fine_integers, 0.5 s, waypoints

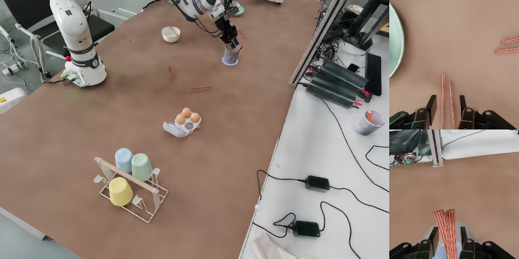R 595 3 117, 74 -13 -66, -17 -99 1, 36. L 397 391 60, 0 0 -100, 60 -80 0, 36. Camera 848 -1139 871, -21 54 -82, 89 44 6
59488,302,11663,27851,-2301,12656,3572,39735,39055,6024,29825,9867,-73,3622

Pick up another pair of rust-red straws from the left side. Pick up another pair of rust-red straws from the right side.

57568,-26,14558,27926,-2134,12537,3651,39708,39054,6010,29835,9875,-83,3632
